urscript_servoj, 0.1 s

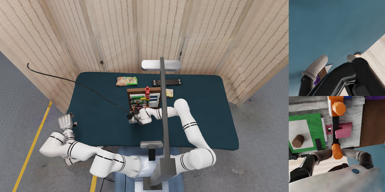R joints 103 -95 38 -81 68 54 86, 413 112 160, 96 24 -15, -17 7 -98, 18, tips 14 96 115, 4 117 149, -8 78 94, -25 82 77, -43 76 77. L joints -23 -62 19 -97 -132 -97 181, 325 535 175, 55 -35 -76, 82 41 41, 35, tips 20 93 120, 44 123 143, 34 75 79, 51 74 70, 61 80 51. Camera -129 49 1255, 51 -2 -86, -2 -100 0
servoj([1.8023, -1.6639, 0.6648, -1.4064, 1.1815, 0.9368, 1.4938]) # right
rq_move(211) # right
set_thumb([0.014, 0.096, 0.115]) # right
set_index([0.004, 0.117, 0.149]) # right
set_middle([-0.008, 0.078, 0.094]) # right
set_ring([-0.025, 0.082, 0.077]) # right
set_little([-0.043, 0.076, 0.077]) # right
servoj([-0.3945, -1.0807, 0.3349, -1.6983, -2.3114, -1.6859, 3.1556]) # left
rq_move(165) # left
set_thumb([0.020, 0.093, 0.120]) # left
set_index([0.044, 0.123, 0.143]) # left
set_middle([0.034, 0.075, 0.079]) # left
set_ring([0.051, 0.074, 0.070]) # left
set_little([0.061, 0.080, 0.051]) # left

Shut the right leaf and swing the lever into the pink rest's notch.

servoj([1.8536, -1.6951, 0.6595, -1.3392, 1.2297, 0.9806, 1.4512]) # right
rq_move(255) # right
set_thumb([0.014, 0.096, 0.116]) # right
rq_move(154) # left
